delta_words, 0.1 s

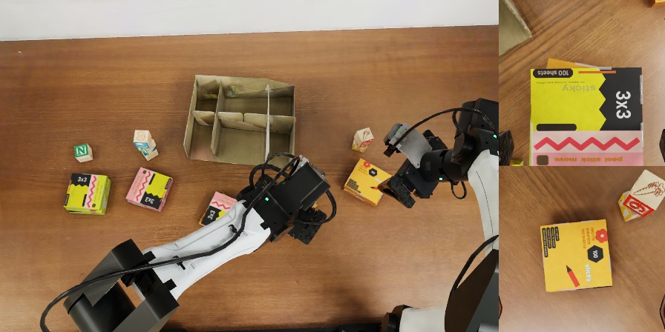R 301 772 295, -35 90 27, 63 2 77, 100. L 89 820 235, 24 91 35, 81 1 -58, 100. Camera 899, 1 93 37, 100 -1 0

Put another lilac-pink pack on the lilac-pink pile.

R right 0 L right 4 down 13 away 9 tipaway 0 open 1
